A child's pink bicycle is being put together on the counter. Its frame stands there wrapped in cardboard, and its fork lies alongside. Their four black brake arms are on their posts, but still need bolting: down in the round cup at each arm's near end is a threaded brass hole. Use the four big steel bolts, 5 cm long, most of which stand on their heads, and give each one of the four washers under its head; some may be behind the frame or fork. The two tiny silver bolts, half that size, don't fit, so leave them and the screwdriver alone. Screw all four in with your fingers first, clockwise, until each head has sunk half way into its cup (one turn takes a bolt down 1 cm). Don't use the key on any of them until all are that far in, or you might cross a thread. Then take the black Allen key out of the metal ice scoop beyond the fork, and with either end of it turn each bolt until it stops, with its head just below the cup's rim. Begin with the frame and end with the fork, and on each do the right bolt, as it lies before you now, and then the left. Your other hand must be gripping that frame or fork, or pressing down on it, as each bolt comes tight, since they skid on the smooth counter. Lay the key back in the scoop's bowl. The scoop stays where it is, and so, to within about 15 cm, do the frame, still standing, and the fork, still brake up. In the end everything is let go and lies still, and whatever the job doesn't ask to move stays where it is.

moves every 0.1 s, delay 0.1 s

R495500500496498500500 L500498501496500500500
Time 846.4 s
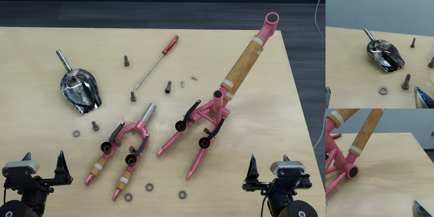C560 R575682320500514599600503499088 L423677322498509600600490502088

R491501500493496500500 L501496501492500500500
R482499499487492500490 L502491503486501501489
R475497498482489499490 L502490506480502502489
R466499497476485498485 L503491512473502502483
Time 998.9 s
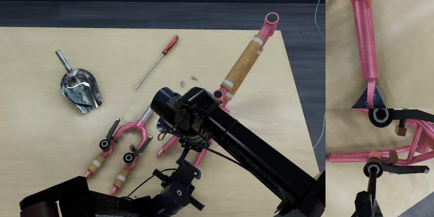C560 R528671328524594524562466571010 L524712315552556565578501437005

R501500503510540511491
R501500502508535509491
R501500503508533509491
R501500502507530508491
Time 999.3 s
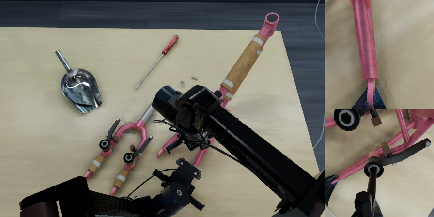C560 R528671328524594523588469535011 L524712315552556565578501437005

R500500502507526507491
R499500503505518506491
R499500503503512504491
R498500502502508503491
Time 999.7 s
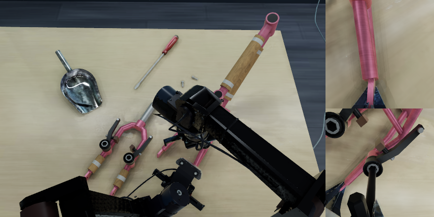C560 R528671329525594523594470519011 L524712316552556565578501437005

R498500502502507503491
R498500502502506503491
R498500503502506503491
R498500502502505503491
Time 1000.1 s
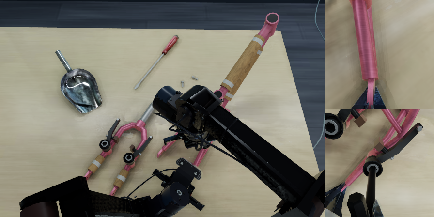C560 R528671329525594523594471516011 L524712316552556565578501437005

R498500502501503502491
R498500502
R498500502
R498500502
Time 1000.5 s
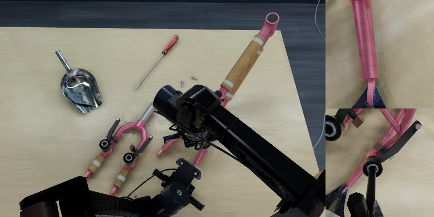C560 R529671329525594523595472513011 L524712316552556565578501437005

R498500502
R498500502
R498501501500494499491
R498501501498488498491
R498500501496481496491
R499500500495476494491
R500498500497479494491
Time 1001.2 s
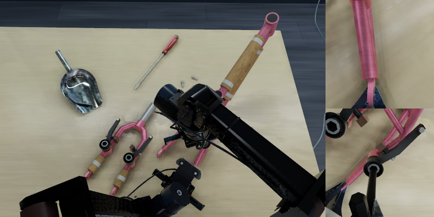C560 R528671329523595522592471526011 L524712316552556565578501437005

R499496499498484495491
R498493499499487496491
R498490498499489496491
R498487496500491496491
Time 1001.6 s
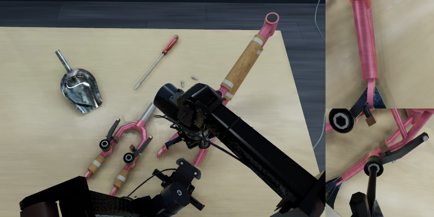C560 R527669329521595524589471535011 L524712316552556565578501437005

R501487492499492495491
R502486491496482491491
R500486493495472488491
R497491498492457483491
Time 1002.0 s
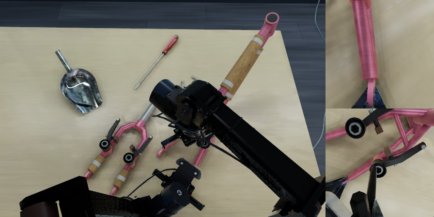C560 R523664329518594528583471547010 L524712316552556565578501437005

R496496503491446479491
R496498506490439476491
R495498507490437475491
R494498506491437475491
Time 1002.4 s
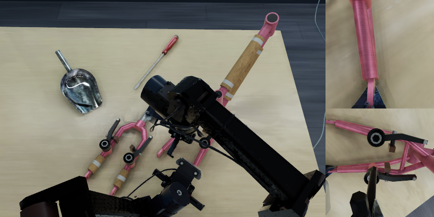C560 R519662333516594531532465588010 L524712316552556565578501437005

R494499505491436474491
R493499506491436473491
R493499506492437473491
R495500504493443475491
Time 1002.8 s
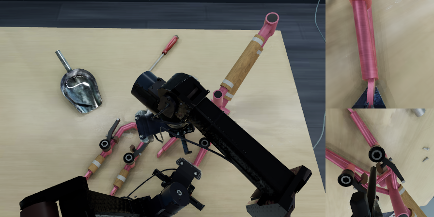C560 R514662337514593535459474587010 L524712316552556565578501437005

R496500503494449477491
R498500502495461481491
R501500500496471484491
R505500497497482488491
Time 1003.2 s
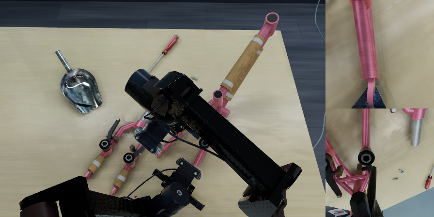C560 R510662340512592537421486560010 L524712316552556565578501437005

R507500495498489490491
R507501494498493492491
R507501494498494492491
R508501494498494492491
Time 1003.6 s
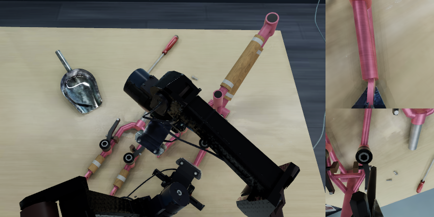C560 R510662340512592538418488557010 L524712316552556565578501437005

R508501494498494492491
R506501496498496494491
R504500497499498497491
R502500499
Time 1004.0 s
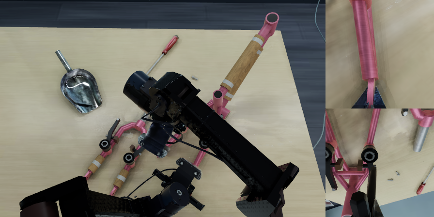C560 R512662339516592537415493553010 L524712316552556565578501437005

hold
hold
hold
R500502500500506502491
R499505500501511504491
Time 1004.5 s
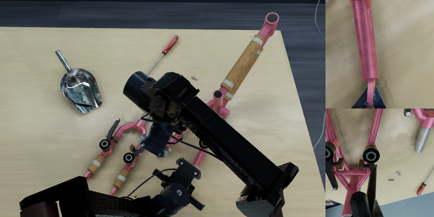C560 R512662339516592537416494554010 L524712316552556565578501437005

R499510500501520506491
R498515501502527508491
R498515502501523507491
R498513503500517505491
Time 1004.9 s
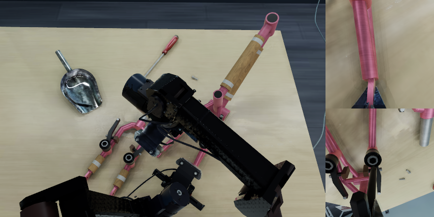C560 R512666338519592534433487573010 L524712316552556565578501437005

R498508503500509503491
R498504501499504502491
R498502500
R499502500
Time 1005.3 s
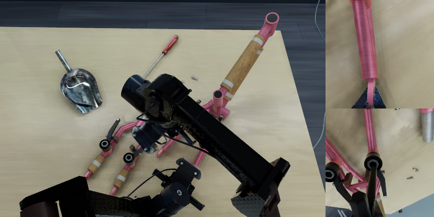C560 R512667339520592533438486577010 L524712316552556565578501437005

R499502500
R499502500
hold
hold
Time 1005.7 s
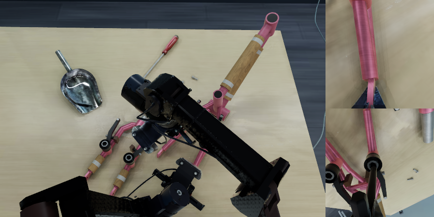C560 R512668339520593532438486578010 L524712316552556565578501437005

hold
hold
R500502500499500499491
R501505501
R501506502498500498491
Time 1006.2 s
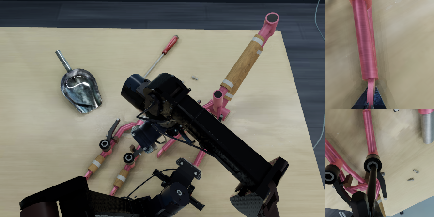C560 R511668339520593531439487578010 L524712316552556565578501437005

R501506503
R501506502498500499491
R501506502
R500504501
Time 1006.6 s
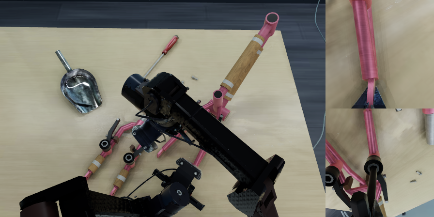C560 R512670340522593529440489579010 L524712316552556565578501437005

R500502501
R499501500501505501491
R499501500503511503491
R500501501506524508491
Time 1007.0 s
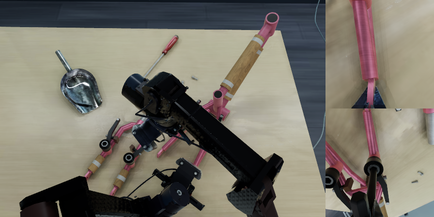C560 R512671340522593529444487582010 L524712316552556565578501437005

R500500501508534511491
R499499502511546515491
R500499503512554518491
R501500503513557519491
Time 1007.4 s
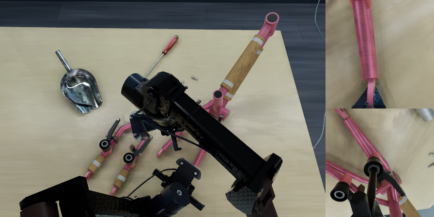C560 R511671341522593529495471596010 L524712316552556565578501437005

R501500503513558519491
R501500503513558519491
R502499503513559520491
R502499502513559520491
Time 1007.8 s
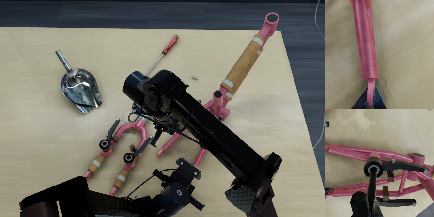C560 R512671341522593529565464567010 L524712316552556565578501437005

R502499502513559519491
R503499502513559519491
R503498502512559519491
R503499501511556518491
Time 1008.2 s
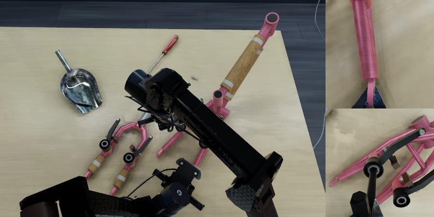C560 R512671342521594528598478500010 L524712316552556565578501437005

R503499501511552517491
R502499500509543513491
R502499500508536511491
R502499500507532510491
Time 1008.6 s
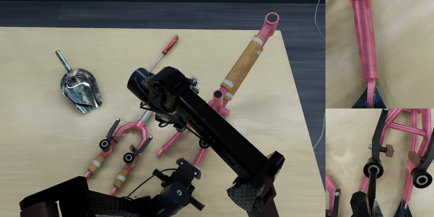C560 R512672342521594527584497446010 L524712316552556565578501437005

R502499500507531509491
R502499500506528508491
R501499500505525508491
R500499500504517506490
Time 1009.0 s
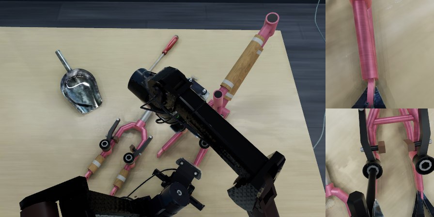C560 R513671342522594527566506425011 L524712316552556565578501437005

R499499500503511504490
R499499501502507503490
R499499501502506503490
R499499501502506503490
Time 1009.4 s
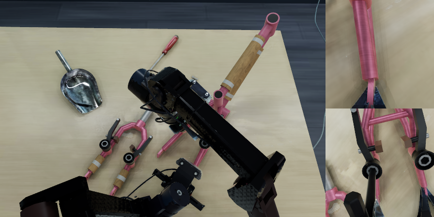C560 R513671342522594526562508422012 L524712316552556565578501437005

R499499501502506503490
R499499501501504503490
R499499501501502502490
hold
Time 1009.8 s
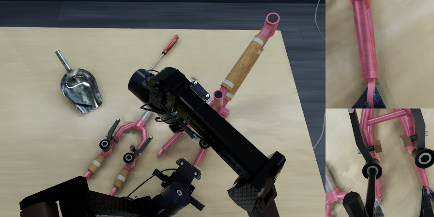C560 R513671342522594527559509420012 L524712316552556565578501437005

hold
hold
hold
hold
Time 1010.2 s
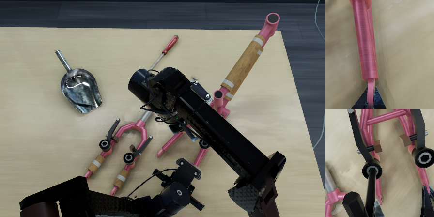C560 R513671342521594526558510419012 L524712316552556565578501437005

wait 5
R499500501499495499490
R499500501498490497490
R499500501497481495490 L500500499500500500514
R501499501496475492490 L500500500500500500509
R501499502496474491490 L500501499500501501505
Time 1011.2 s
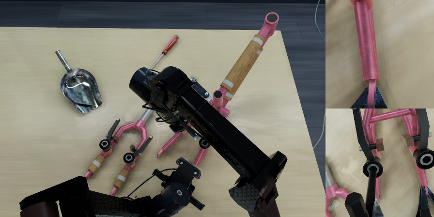C560 R512672342519595526569506427011 L524710317551554567579501439014

R502499501497475490491 L500505495498503502500
R502496500498480492491 L500505495498503501500
R501494499500486494491 L500504495
R501492498501489495491 L496498492
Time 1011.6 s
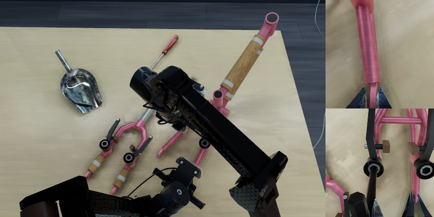C560 R512671342518595525581501441010 L524711316552555565578501437014

R501490497502490495491 L492493488
R501487496503491496491 L484484480
R501486495504492496491 L477477476
R506486492503494495491 L474463487505502503500
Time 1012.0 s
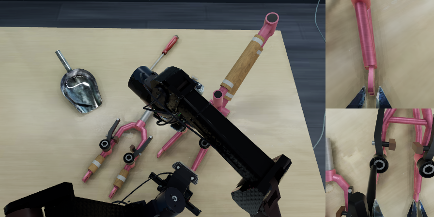C560 R510667341513594530583506445010 L519705309553555564577501436014

R508485490504495495491 L473452499510505506500
R507490491501497498491 L472445509514507508508
R505495492498499502491 L470444511516508509508
R501497489494501511491 L470444510518509509510
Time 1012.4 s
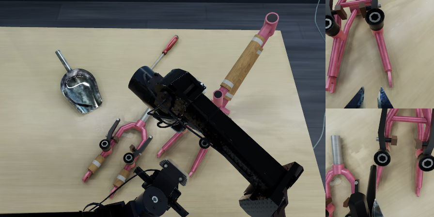C560 R509662339507594533582513444010 L509683311556547568572514432020

R497495484491503518491 L471444509518509508506
R492485480489504526491 L470444509519508507505
R488481477488504531491 L470443508520507507500
R488480477488503529491 L477450510518506506500
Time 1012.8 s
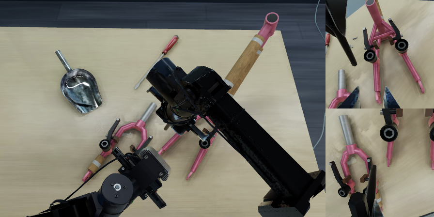C560 R506656333475594521567533433010 L497660314559534573564536432027

R489479478490501526491 L483458512516505506500
R493486483493499517491 L497480513509503504500
R496491487495498511491 L508496514504502503500
R499499493498497503491 L510503508
